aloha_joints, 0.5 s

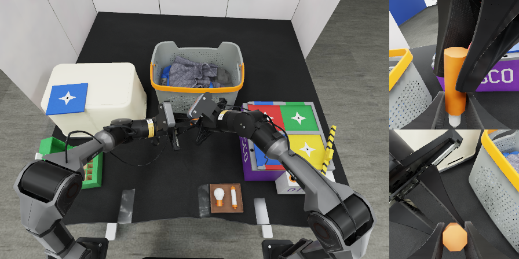R joints 30 96 -80 23 35 -45, 377 -22 254, 47 57 -68, 85 -51 15, 18. L joints -19 109 -65 77 -51 -36, 385 -9 223, 32 -92 -25, -92 -24 -30, 17. Camera -4 -7 857, 50 -2 -87, 1 -100 2
[-0.325, 1.896, -1.137, 1.345, -0.896, -0.627, 0.18, 0.531, 1.676, -1.401, 0.395, 0.619, -0.788, 0.18]

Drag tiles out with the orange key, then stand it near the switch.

[-0.325, 1.893, -1.137, 1.343, -0.896, -0.627, 0.38, 0.532, 1.675, -1.409, 0.392, 0.626, -0.782, 0.00]
